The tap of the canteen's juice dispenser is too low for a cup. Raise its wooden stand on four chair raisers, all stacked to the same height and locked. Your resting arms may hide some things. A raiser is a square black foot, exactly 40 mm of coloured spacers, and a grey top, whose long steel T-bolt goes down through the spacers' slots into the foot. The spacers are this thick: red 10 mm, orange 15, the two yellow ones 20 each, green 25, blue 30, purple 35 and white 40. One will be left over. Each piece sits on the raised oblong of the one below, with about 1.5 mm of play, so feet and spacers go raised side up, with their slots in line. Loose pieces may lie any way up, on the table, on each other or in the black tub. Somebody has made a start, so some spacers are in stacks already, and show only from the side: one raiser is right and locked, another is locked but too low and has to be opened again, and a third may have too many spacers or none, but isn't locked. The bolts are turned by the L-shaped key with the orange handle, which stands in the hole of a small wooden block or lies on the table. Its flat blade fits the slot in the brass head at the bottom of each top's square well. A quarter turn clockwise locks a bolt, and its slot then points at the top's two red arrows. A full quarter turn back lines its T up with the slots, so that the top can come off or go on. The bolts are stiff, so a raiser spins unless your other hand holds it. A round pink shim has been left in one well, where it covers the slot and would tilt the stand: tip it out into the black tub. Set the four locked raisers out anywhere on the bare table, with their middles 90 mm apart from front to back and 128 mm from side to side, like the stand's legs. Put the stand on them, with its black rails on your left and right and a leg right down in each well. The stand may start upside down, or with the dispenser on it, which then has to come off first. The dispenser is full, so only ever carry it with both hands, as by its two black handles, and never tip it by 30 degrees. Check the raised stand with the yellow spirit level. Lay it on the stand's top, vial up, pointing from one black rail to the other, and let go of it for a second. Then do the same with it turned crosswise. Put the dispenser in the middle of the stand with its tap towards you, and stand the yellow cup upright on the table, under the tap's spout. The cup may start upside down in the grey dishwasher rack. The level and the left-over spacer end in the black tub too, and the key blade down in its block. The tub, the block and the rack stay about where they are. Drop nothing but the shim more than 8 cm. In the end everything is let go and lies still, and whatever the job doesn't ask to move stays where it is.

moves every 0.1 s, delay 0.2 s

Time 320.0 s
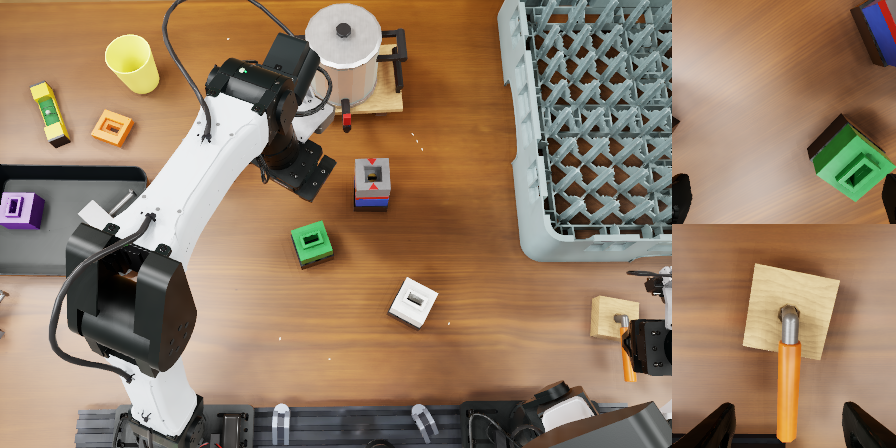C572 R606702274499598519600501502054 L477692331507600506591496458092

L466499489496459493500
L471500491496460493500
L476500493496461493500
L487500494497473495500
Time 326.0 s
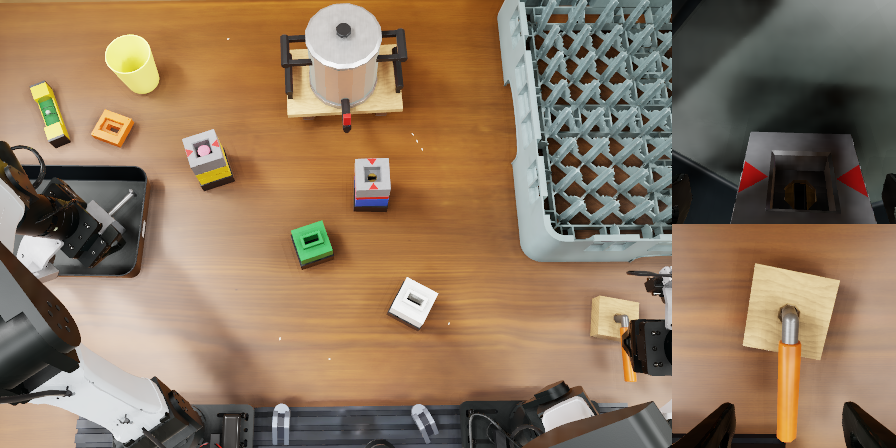C572 R606702274499598519600501502054 L404718319517597520422501563092

L500502505
L501500503
L502500501
hold
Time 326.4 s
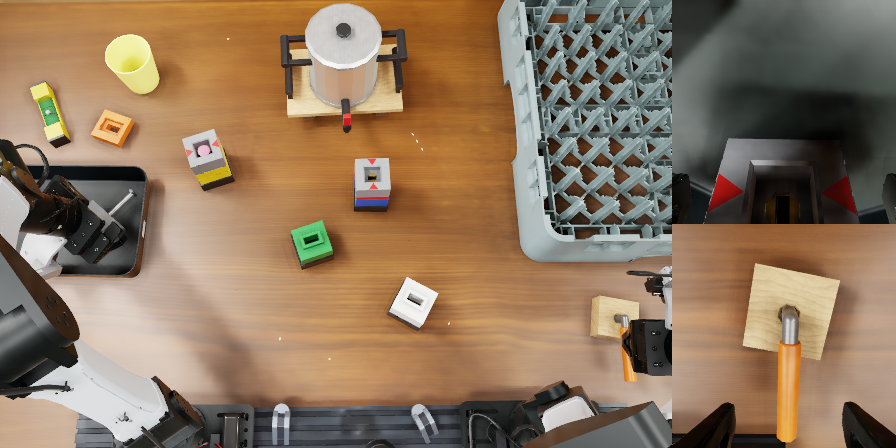C572 R606702274499598519600501502054 L403719320516596521422500563092

hold
hold
hold
hold
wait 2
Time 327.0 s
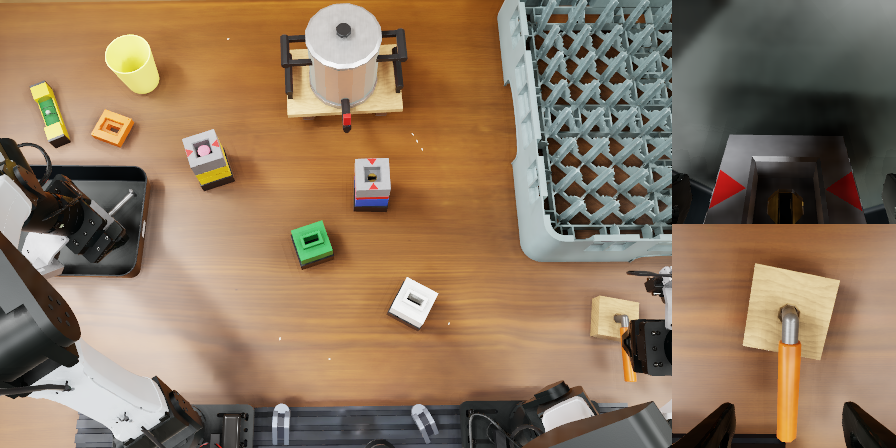C572 R606702274499598519600501502054 L404719321516596521422499563092

L500500500500500500460
L500499500500500500460
L500499500500500500470
L500500500500500500489
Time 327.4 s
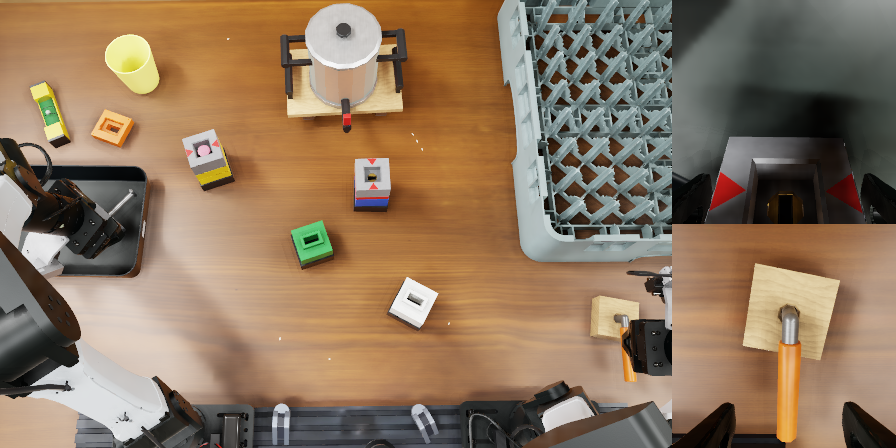C572 R606702274499598519600501502054 L404719320516597520422499563053

L500499500500500500490
L500499500500500500490
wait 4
L497482505503500502490
L494464509505500503490
L492443513507500504490
L487424520511500507490
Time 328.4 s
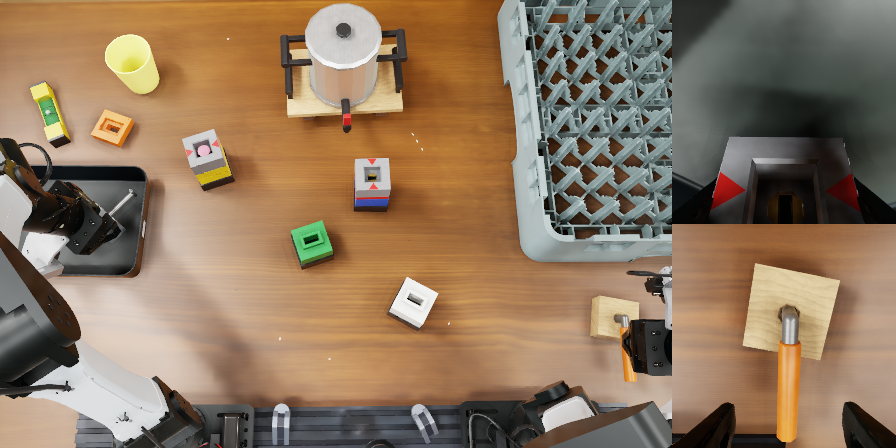C572 R606702274499598519600501502054 L405718319517597518423502563053

L492411517511502506490
L499408509509503504490
L516431499509514502490
L529453492511524501490
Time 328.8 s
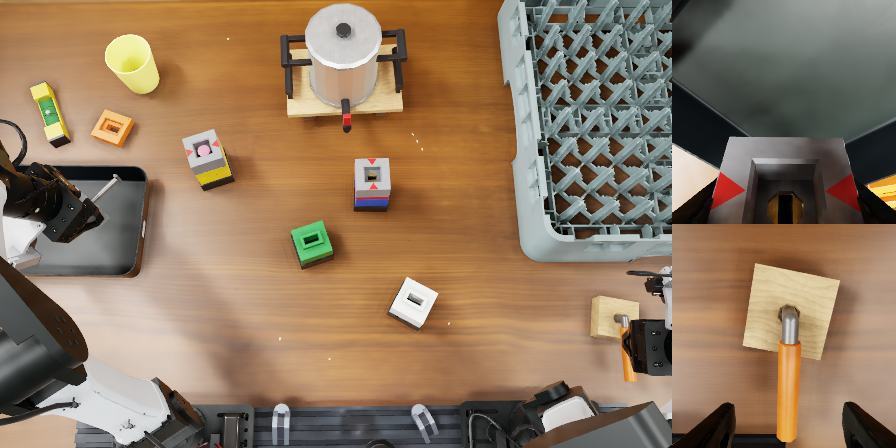C572 R606702274499598519600501502054 L404696320516597519423500563053

L538476489512533499490
L540489490514537498490
L541496490515539498490
L541495492517540499490
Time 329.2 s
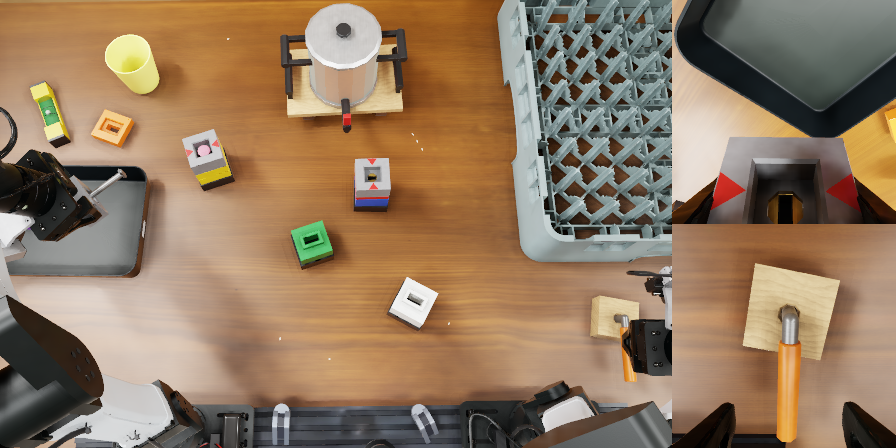C572 R606702274499598519600501502054 L413687316520595522440495580053

L539491496520540499490
L538489497521540499490
L539490497522540499490
L540490496522539499490
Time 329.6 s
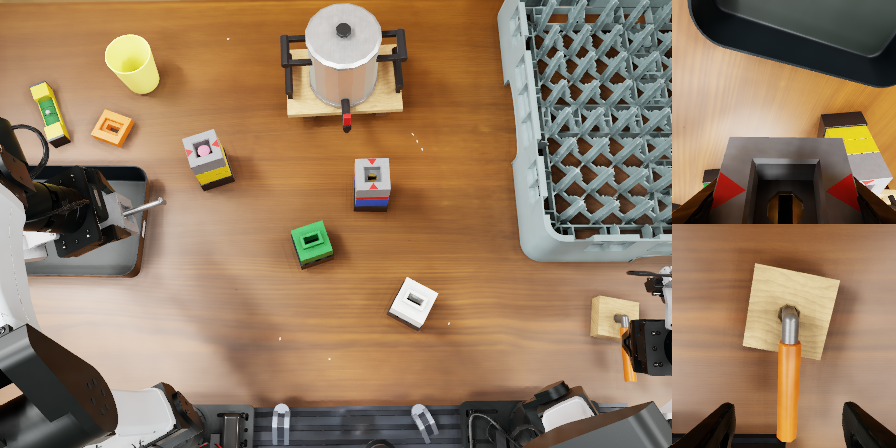C572 R606702274499598519600501502054 L425688312531592523474485595053

L540490496523539498490
L539490496523539498490
L539490496524539497490
L540490495524538497490
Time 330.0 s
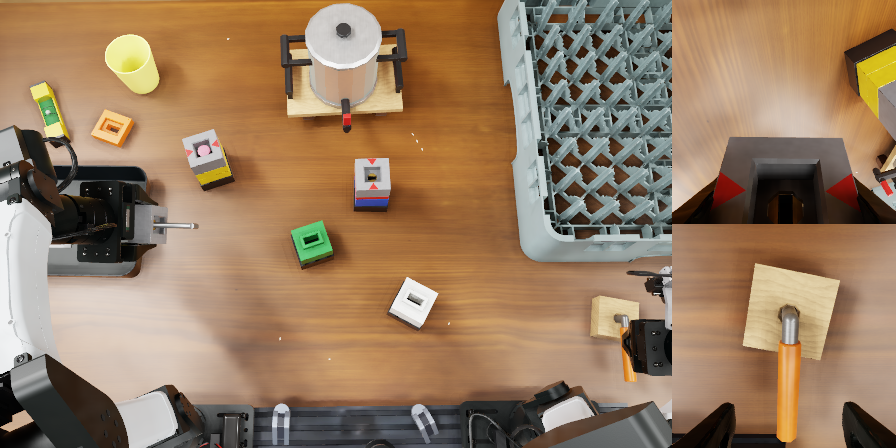C572 R606702274499598519600501502054 L437688310540588524510469595053

L540490495525538496490
L541489495525538496490
L541489494526537495490
L541489494527537495490
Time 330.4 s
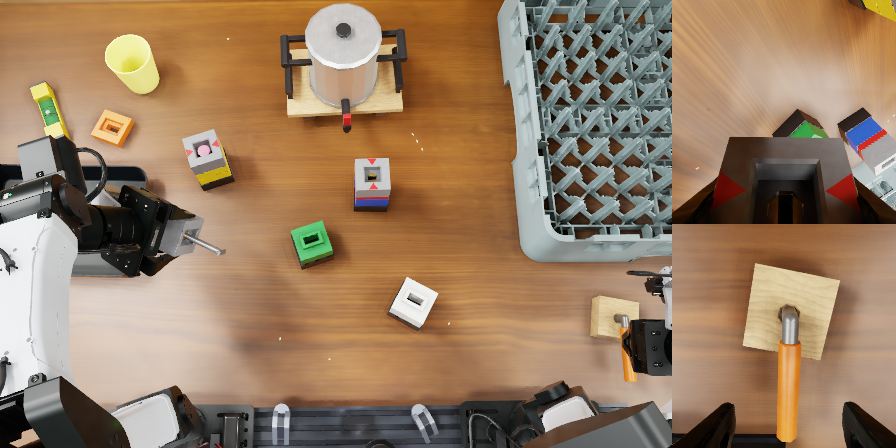C572 R606702274499598519600501502054 L448688307551583523541453578053

L538487496527535494490
L535485499528534494490
L524486501522524494490
L515487502516514495490
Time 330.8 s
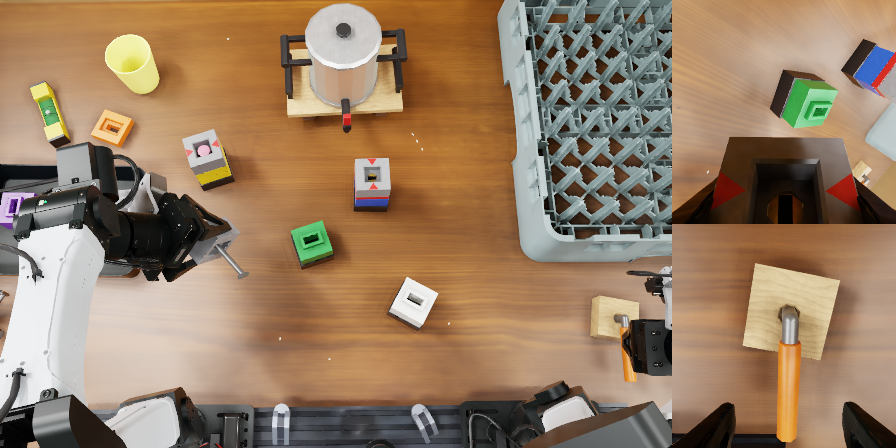C572 R606702274499598519600501502054 L459688305560577520563439548053

L508489502510507495490
L507489502508505496490
L506490502507504496490
L506490502506503496490
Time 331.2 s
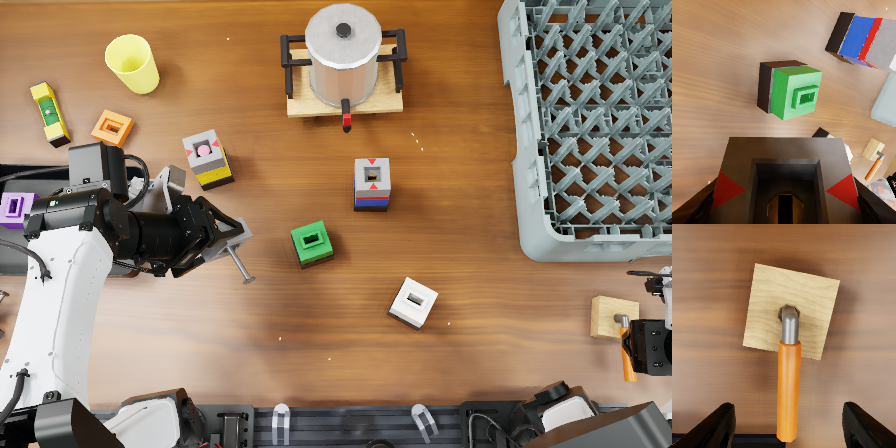C572 R606702274499598519600501502054 L461687305563575520566435537053

L505491501505502496490
L503494501503501497490
L501497501
hold
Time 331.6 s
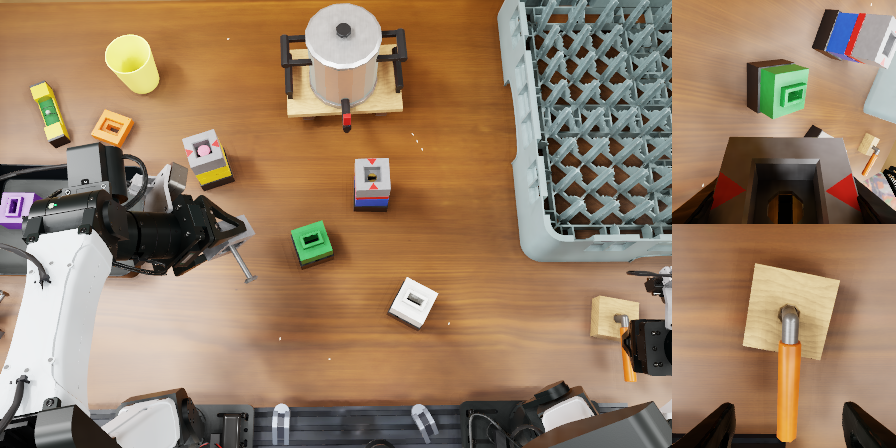C572 R606702274499598519600501502054 L463685306566572522565431532053

hold
hold
hold
L514503494505511499490
